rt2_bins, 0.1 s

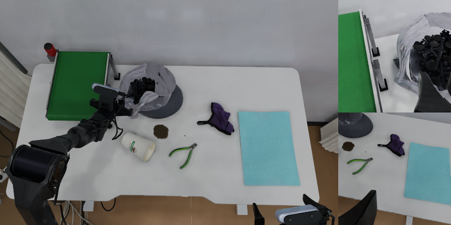R 90 -286 355, 75 9 -66, 16 -99 5, 125. L 460 176 210, 76 -22 -61, -27 -96 0, 27. Camera 43 -4 1116, 37 0 -93, 0 -100 -1

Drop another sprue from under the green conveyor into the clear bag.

0 128 128 128 128 128 128 0 121 137 126 129 128 132 198
